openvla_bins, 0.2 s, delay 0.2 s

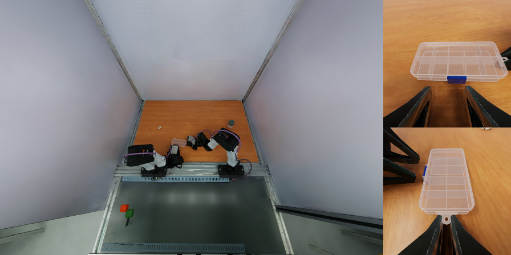R -38 151 1016, -85 13 52, 18 -84 51, 9. L -137 182 984, 10 -52 85, 99 14 -3, 41. Camera 967, 0 -50 -86

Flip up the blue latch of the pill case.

128 128 128 128 128 128 0 129 128 133 128 127 129 110
